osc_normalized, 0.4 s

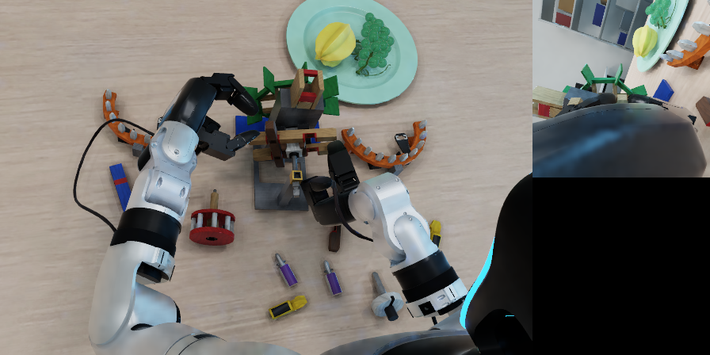R 346 -31 86, 99 11 -6, -2 -32 -95, 11, tips -32 77 130, -33 95 124, -59 42 53. L 354 96 137, -1 -98 -21, 100 -1 2, 24, tips 25 68 118, 25 99 120, 54 44 49. Camera 6 210 728, 41 -20 -89, -6 -98 19

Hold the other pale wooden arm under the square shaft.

[0.000, 0.000, 0.000, 0.000, 0.000, 0.000, 1.00, 0.000, 0.000, 0.000, 0.000, 0.000, 0.000, 0.000, 0.000, 0.000, -0.001, 0.006, 0.006, 0.000, 0.000, 0.000, 0.37, 0.000, 0.000, 0.000, 0.000, 0.000, 0.000, 0.000, 0.000, 0.000]
